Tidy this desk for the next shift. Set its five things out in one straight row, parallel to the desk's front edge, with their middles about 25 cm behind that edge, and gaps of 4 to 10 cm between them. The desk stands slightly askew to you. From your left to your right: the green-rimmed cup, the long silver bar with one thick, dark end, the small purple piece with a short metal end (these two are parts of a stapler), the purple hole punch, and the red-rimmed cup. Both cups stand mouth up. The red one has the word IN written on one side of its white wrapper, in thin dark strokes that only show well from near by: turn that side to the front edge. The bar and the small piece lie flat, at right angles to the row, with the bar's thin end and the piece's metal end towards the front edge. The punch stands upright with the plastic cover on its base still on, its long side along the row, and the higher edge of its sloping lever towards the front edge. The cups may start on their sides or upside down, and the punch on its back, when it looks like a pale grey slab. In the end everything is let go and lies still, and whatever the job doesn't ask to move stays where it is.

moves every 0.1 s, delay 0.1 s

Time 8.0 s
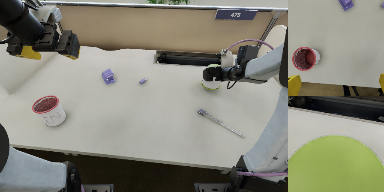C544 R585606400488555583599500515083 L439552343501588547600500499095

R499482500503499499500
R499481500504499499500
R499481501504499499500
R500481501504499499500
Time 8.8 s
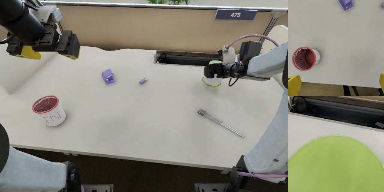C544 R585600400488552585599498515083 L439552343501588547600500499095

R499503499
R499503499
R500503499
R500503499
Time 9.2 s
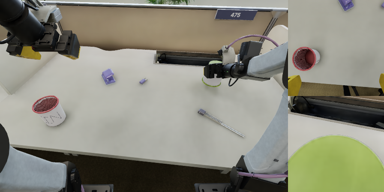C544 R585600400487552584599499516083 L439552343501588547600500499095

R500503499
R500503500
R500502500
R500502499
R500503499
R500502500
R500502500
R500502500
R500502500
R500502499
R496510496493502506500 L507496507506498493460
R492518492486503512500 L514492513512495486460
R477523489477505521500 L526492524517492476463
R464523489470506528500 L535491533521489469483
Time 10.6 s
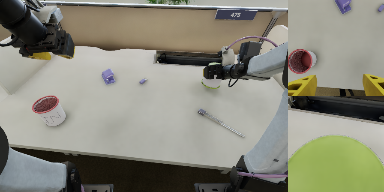C544 R584603398485559580599507513083 L441553346507585552599490503047

R448516490467507532500 L545497542518490464492
R439511488464508535500 L551503549516492461500
R434506486463509535500 L554506553512495459500
R432504485462510535500 L554508552510496459500
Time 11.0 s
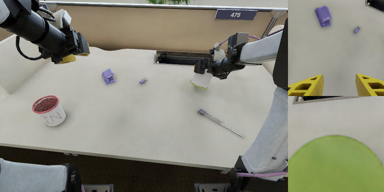C544 R567603399470572562593536504083 L454560357528573563590457509039

R431503485461510535500 L554503550508499460500
R430503485460510535500 L555501547507501460500
R430501486460510534500 L554499542504504461500
R429499486460510534500 L552500538502506462500
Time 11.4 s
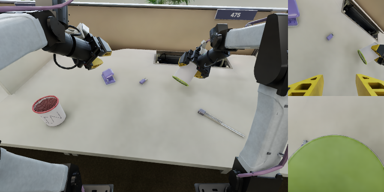C544 R548600399453576544580558486083 L468567368548559565571431511039

R429496487460509534500 L544499531500507468500
R428494489461509535500 L536500525499508473500
R429491494463508535500 L522493516501506482500
R430489498465507535500 L512490509502504488500
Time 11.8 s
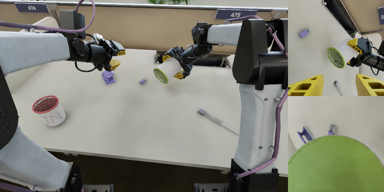C544 R526598398433570525558571460083 L479572378566545561548413511039

R433488496465506535500 L507489504503502493500
R437487494465505534500 L505492502503502496500
R450488493469504529500 L503495501502502498500
R462488495473503523500 L503497500
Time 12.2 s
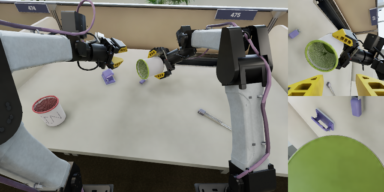C544 R506595397415552510534568435083 L481570379569539561543410510039

R478494497481502516500 L503498500
R489500497486501510500 L502498501
R495506497490501505500 L501499501
R498509497492500503500
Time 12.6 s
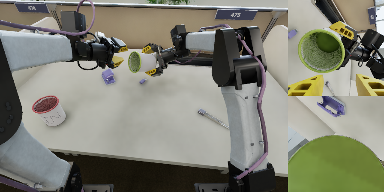C544 R499591397409540507522563425083 L481569379570538560542409508039

R499511496493500502500
R499511496494499502500
R499511496495499501500
R499508498496499501500
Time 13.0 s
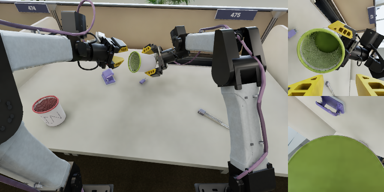C544 R499592397408539505521560423083 L482569379570538560542409508039

R500503498
hold
R500498498
hold
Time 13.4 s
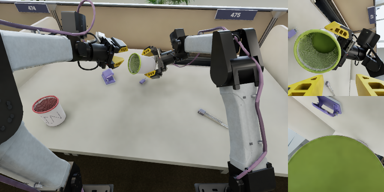C544 R498594396408538504521558421083 L482569379570538560542409508039

hold
hold
hold
hold
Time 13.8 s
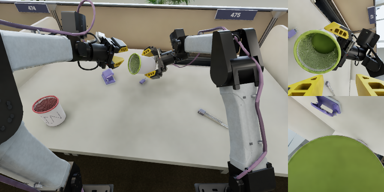C544 R498594396408538503521557421083 L482569379570538560542409508039

R500498501
R500498501
R500498501
R500498501
R500498501
R500498501
R500498501
R500498501
R500498501
R500498501
R500498501
R500498501 L502497508501497501500
R500498501 L504496516502495502500
R500498501 L513501523501495502500
L521507526499496502500
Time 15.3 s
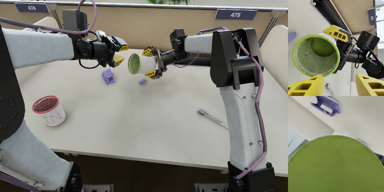C544 R498594396408538503521558421083 L483569383569538562543410507039

L524511524499497501500
L523511522
L519510517500498499500
L517508514500499498500
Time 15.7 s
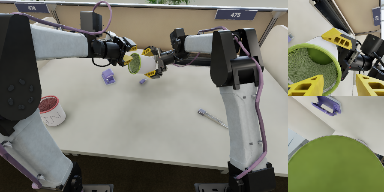C544 R498593396408538503521558421083 L490573389568541560545411509039

L514508509500500498500
L512510506499500498500
L509506503
L507503502
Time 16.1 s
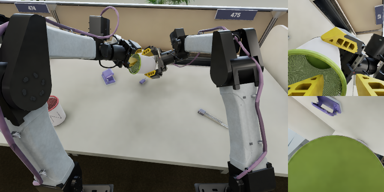C544 R498593396408538503521558421083 L495578391570541559544411510039

L504500501
L502500501
L501501501499499500495
L501501501499499500495
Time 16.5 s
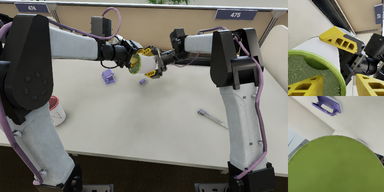C544 R498593396408538503521558421083 L496577391570540559544411509038

L501501501499499500490
L501502500499499500490
L501502500499499500490
L501501500499499500490
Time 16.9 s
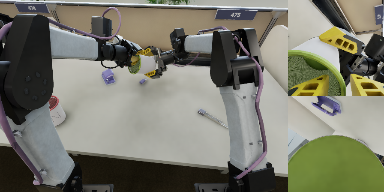C544 R498593396408538503521558421083 L496577391569541559544411510023

L500501500499500500490
L500501500500500500491
L500501500500500500493
L500500500500500500495
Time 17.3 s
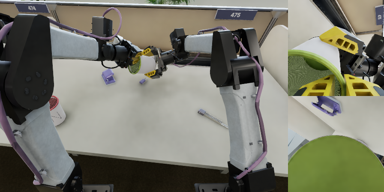C544 R498593396408538504521558421083 L496578392569541559544411511009

L499500500500500500495
L499500500500500500495
L499500500500500500495
L499500500501501500505
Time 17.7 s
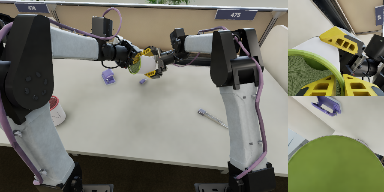C544 R498593396408538504521558421083 L496578392569541559543411511008

hold
hold
hold
R500500500500500500514
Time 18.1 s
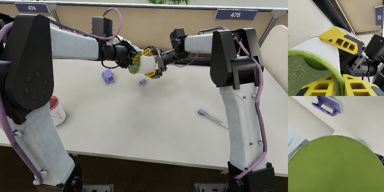C544 R498593396408538504521558421083 L496578392569541559543411511008

R500500500500500500512
R500500499500500500508
hold
hold
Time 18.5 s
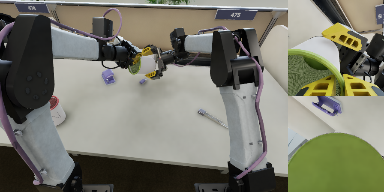C544 R498593397408538504521558421094 L496578391570541559544411510008

hold
R508493496501499500500
R516486493
R530486488500497499500
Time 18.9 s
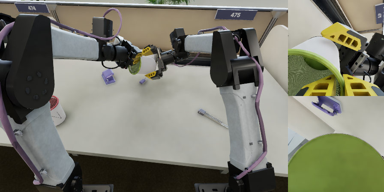C544 R499593396408538503522558422094 L496578391570541558544411510008

R544485487500497499500
R555484482507494494500 L489500495498497506500
R559490474512490489500 L479501491497494512500
R556498460519483483500 L462508484492492522500
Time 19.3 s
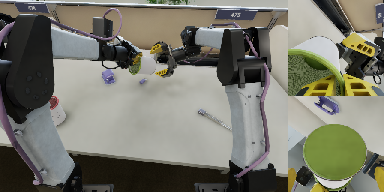C544 R515588395409541503526563427094 L496580390569544558546412512008

R553505451525477478500 L449509479490490529500
R553513447528473475500 L439518477485492535500
R554512449532471473500 L436530475480494538500
R556515453534471472500 L434531472476498540500
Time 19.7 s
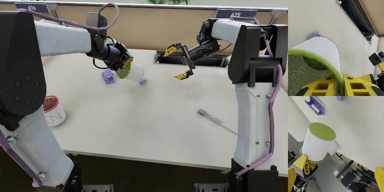C544 R529589386416555500547573450094 L483582387552563557564426523008

R558519459537470471500 L433532468474500541500
R557521460536470470500 L432531467471504540500
R557521462536470470500 L431530463469507540500
R556520463535470469500 L433530466468509537500
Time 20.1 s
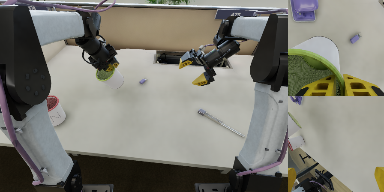C544 R546592373431573504572569491094 L466588383526586543584458535008

R555519464535470469500 L436529467468511534500
R553518465534470470500 L449535472472509526500
R552518465534470471500 L461540476476506519500
R549517465533471472500 L475536481483503513500
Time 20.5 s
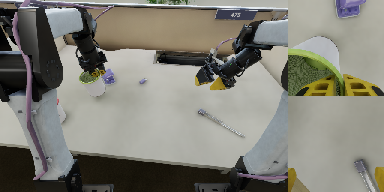C544 R563597359450585518583541537094 L449598379502598519594492533008

R547517464532472473500 L484530488490502509500
R540517466526476477500 L489522489494501506500
R535519468520481480500 L491517490495500505500
R523519476510488487500 L491511491495500504500
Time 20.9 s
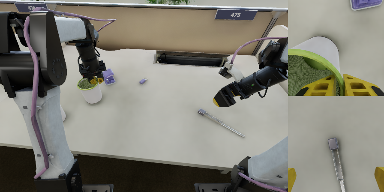C544 R576601348462586535578509561094 L448605379499599514595496532008

R513519481503493493500 L491507491495500504500
R506513489499496496500 L492507489494499504500
R502509491498498498500 L492507487494499504500
R501507492497500499500 L491507486493499504500
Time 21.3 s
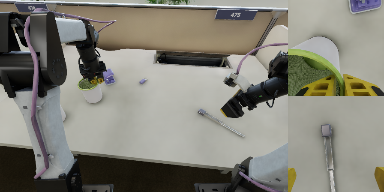C544 R579604345465586537575502566094 L448605380499599516595496531008

R501508492496500500500 L491507486493499504500
R500508491496501500500 L492505487493499504500
R500508491496501500500 L494505489494499503500
R500507492496501500500 L497504491496500502500
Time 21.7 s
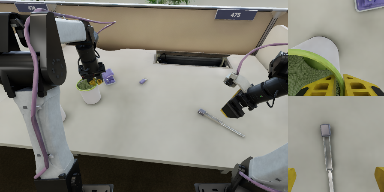C544 R580604345465586537574501567094 L446606378496599514595499532008

R500504494 L499502495
R500502497
R499501497
R499501498
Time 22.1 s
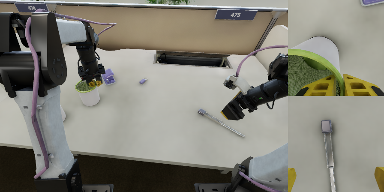C544 R580606344466587536575502566094 L445607377495599511595501532008

hold
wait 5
L501500499500500499524
L501500500500500499524
L501498501500500499514
